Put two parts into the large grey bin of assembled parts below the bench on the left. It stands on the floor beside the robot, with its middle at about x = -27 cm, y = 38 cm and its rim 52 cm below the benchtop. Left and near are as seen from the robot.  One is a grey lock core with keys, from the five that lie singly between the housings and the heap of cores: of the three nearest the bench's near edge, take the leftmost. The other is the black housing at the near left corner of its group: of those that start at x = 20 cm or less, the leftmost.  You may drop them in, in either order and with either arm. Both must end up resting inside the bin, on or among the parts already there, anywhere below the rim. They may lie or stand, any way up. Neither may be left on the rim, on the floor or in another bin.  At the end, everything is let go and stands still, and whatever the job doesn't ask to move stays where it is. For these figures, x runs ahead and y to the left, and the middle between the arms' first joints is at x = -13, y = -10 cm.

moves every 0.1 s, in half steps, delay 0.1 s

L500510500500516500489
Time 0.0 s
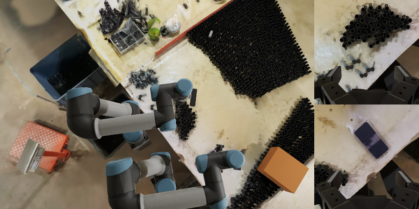C576 R580793242499600498486498401085 L530792321500600498484498401085

L499520498500534500489
L498550494500558500478
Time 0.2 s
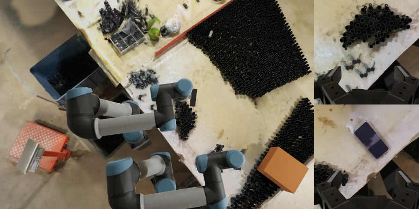C576 R580793242499600498486498401085 L530792321500600498482498402085

L495578493500578500478
L494620489502598499472
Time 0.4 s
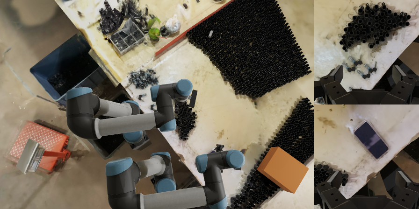C576 R580793242499600498486498401085 L530794321500600498472498404077

L491652486502612499477
L490680484502624499472
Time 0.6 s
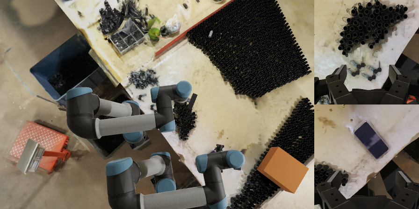C576 R580793242499600498486498401085 L530802321500600499449499414063

L487698481502630499477
L487706481502630499473
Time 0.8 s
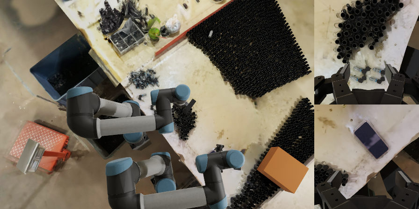C576 R580793242499600498486498401085 L530810320500600499434499425054

L484708480502628499479
L485690482503618501484
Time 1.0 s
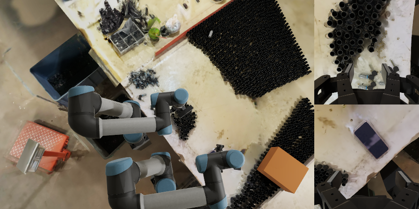C576 R580793242499600498486498401085 L530822319501600499416500446043

L484670485503608501490
L485632488501584502495
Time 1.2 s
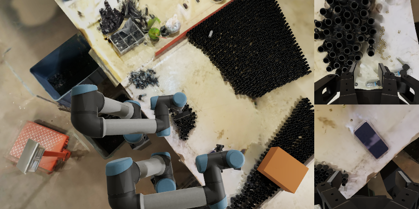C576 R580793242499600498486498401085 L529834318501600500405501469033

L487600492501562502500
L489566493501540502500
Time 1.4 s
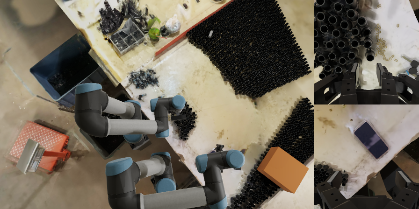C576 R580793242499600498486498401085 L529842317501600500401501488030

L490540497501524502500
L492524496501512502500
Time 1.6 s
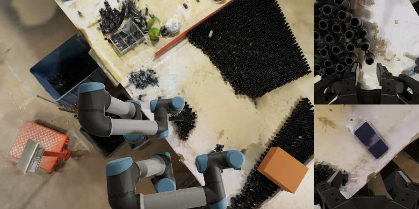C576 R580793242499600498486498401085 L529847317501600500400501498030

L493514498501506502500
L493510498
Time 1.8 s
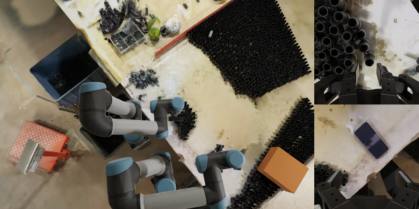C576 R580793242499600498486498401085 L528848316501600500400501501030

L494508500
L494506500
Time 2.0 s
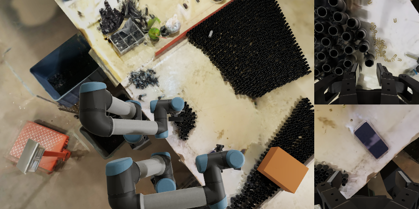C576 R580793242499600498486498401085 L528849316500600500400500502030

L496504499
hold
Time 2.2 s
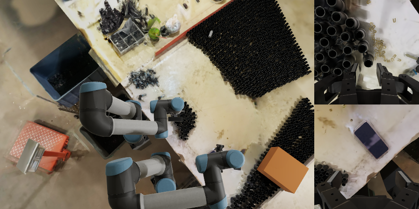C576 R580793242499600498486498401085 L528849316500600500400500502030

hold
hold
